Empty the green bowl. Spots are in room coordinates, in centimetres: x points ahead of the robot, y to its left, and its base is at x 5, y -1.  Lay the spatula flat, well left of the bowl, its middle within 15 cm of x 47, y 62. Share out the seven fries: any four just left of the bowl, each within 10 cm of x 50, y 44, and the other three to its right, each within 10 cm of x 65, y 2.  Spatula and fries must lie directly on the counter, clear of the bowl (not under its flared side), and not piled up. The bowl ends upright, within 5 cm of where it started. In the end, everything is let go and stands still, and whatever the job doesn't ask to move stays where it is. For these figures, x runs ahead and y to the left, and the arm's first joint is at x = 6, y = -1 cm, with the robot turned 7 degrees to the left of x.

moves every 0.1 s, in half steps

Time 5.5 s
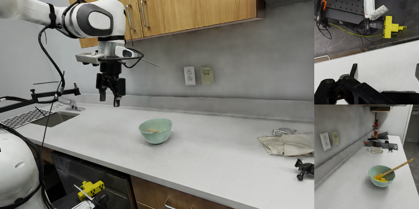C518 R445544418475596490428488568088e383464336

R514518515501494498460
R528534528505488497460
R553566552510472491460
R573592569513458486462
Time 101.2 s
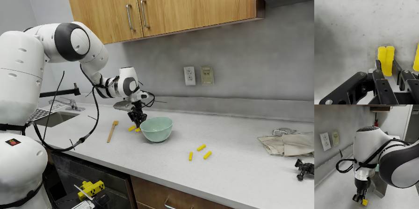C518 R455609501501600505422498562022e422485400

R512502513500504494490
R511502511498504494490
R511502511498504494490
R508504508
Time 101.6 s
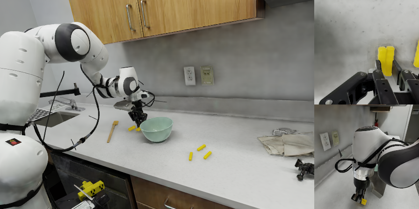C518 R456608503503600505423499564022e422485400

R505504505
hold
hold
R501498496
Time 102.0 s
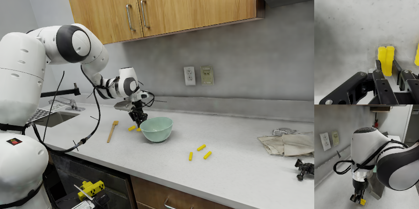C518 R456609504504600505423500564022e422486401

R500496494
R498496494
R498496494
R498496494
R499496496
R499496496
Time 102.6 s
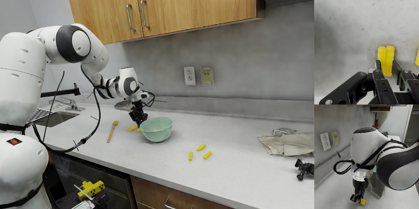C518 R456609503504600504423500564022e422486401

R499496498
R498496499500498500514
R498496499500498500509
R498496499500498500509
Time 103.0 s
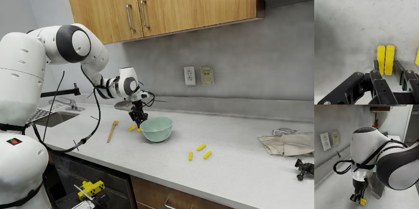C518 R457609503504600504423501564030e422486401

R498498499
R498498499
hold
hold
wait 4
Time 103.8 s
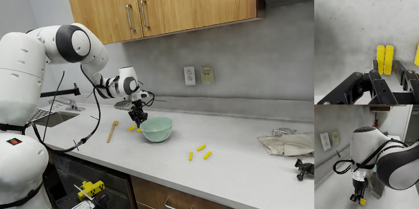C518 R456609503504600504423501564030e421486401

hold
R499468496
R499436496
R493392481497502505500
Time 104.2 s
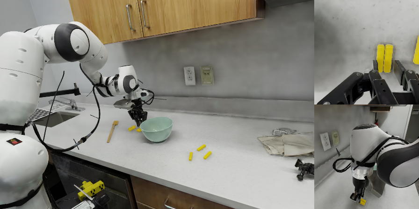C518 R456605503504600503423501563030e421484399

R487358468494502508500
R480364458494502510500
R475384455497502511500
R477434467499502511500
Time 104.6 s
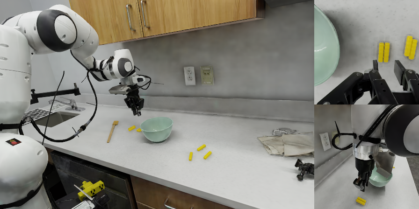C518 R455585497504600500423503563030e417477392

R482476478500502508500
R485502492500502508500
R489514499502502508500
R490512503502502508500
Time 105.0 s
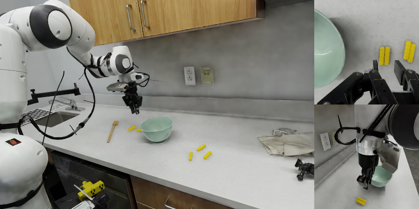C518 R454583495503600498423503563030e416475389

R493508506504502507500
R496506507503502505500
R498504509
R500504508
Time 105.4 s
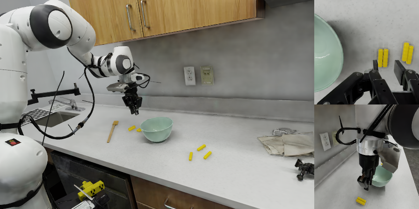C518 R453583494500600499423501564030e416475389

R500504508
R500504508
R502504506
R501502504
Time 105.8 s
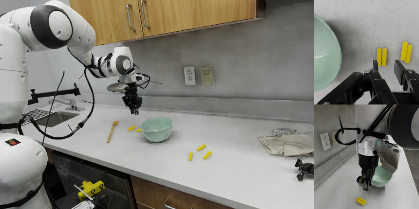C518 R453584495500600500423500564030e416475389

hold
hold
hold
hold
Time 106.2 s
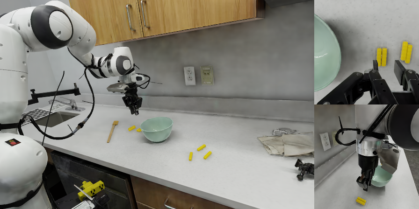C518 R453584495500600500423500564030e417475389

hold
hold
hold
hold
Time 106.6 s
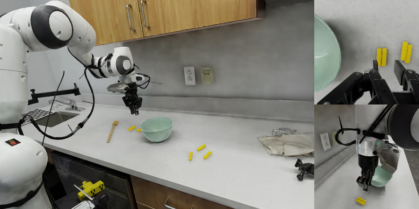C518 R453584495500600500423500564030e417475389

hold
hold
hold
hold
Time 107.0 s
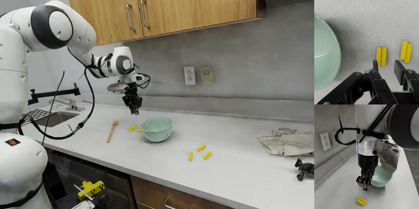C518 R453584496500600500423500564030e417475389

done
